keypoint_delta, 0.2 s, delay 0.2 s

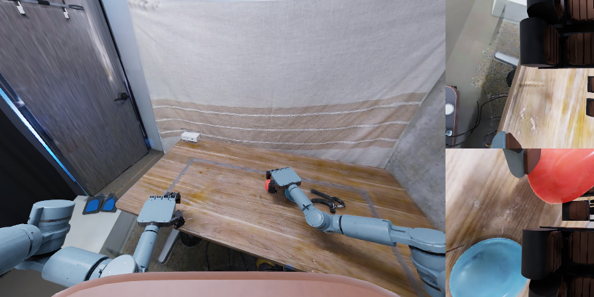R 261 633 534, 1 100 -1, -26 -1 -97, 42, tips -67 -74 106, -86 -136 118, -56 -134 113, -14 -82 61, 5 -92 52. L -202 591 347, 1 100 -1, -41 1 91, 90, tips -76 64 114, -95 166 113, -71 179 110, -12 83 61, 8 92 53. Base. Camera 686, 0 58 81, 100 0 0

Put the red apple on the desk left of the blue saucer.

R480499503491499481504500522t500501501i500500500m500500500r500500500l500500500 L500500500498500504502500496t500500500i500499500m500499500r500500500l500500500 B500500502
